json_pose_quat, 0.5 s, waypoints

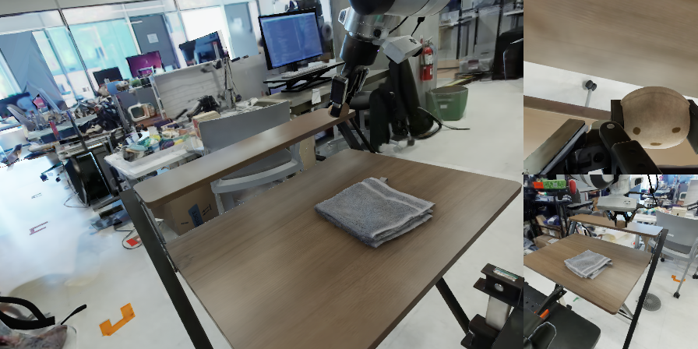R 756 -102 181, 39 13 -91, -30 96 1, 46. Camera 274 425 361, 79 -45 -40, -56 -80 -21
{"arm": {"position": [0.756, -0.102, 0.181], "rotation": [0.206, -0.146, 0.967, 0.035], "gripper": 0.046}}

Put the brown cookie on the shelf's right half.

{"arm": {"position": [0.874, -0.082, 0.166], "rotation": [0.214, 0.005, 0.977, -0.002], "gripper": 0.006}}
